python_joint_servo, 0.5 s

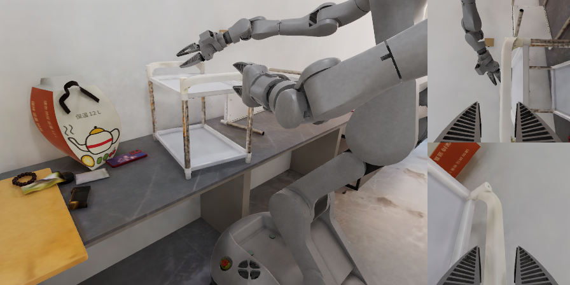R joints -14 -22 -61 -64 -7 -7 23, 816 65 392, 71 58 -41, 59 -15 80, 54. L joints 147 9 -29 -129 78 -36 40, 258 234 391, 92 -40 2, 1 -3 -100, 54. Camera -281 782 503, 70 -59 -39, -65 -76 0
right.servo_j([-0.239, -0.388, -1.059, -1.116, -0.129, -0.115, 0.394])
right.gripper.move(0.054)
left.servo_j([2.572, 0.157, -0.503, -2.257, 1.366, -0.627, 0.691])
left.gripper.move(0.054)

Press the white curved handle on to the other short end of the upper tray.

right.servo_j([-0.343, -0.674, -0.968, -1.612, -0.080, -0.326, 0.477])
right.gripper.move(0.055)
left.gripper.move(0.055)
